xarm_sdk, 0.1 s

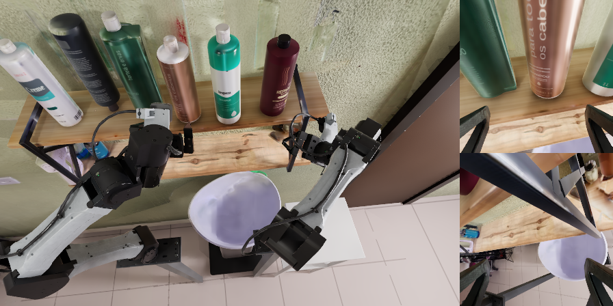R 214 -268 252, 63 43 -64, -5 -81 -59, 98. L 237 89 374, 93 -13 -35, -15 -99 -2, 98. Camera -159 -43 884, 51 -3 -86, -9 -100 -2
right.set_servo_cartesian([214.1, -268.5, 252.1, -137.6, -29.2, -27.9])
right.set_gripper_position(850)
left.set_servo_cartesian([237.5, 88.7, 374.5, -176.2, -69.7, -12.1])
left.set_gripper_position(850)

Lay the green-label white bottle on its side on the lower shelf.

right.set_servo_cartesian([192.4, -180.6, 244.9, -125.3, -9.6, -32.2])
left.set_servo_cartesian([235.1, 26.7, 390.8, -134.6, -79.4, -47.4])
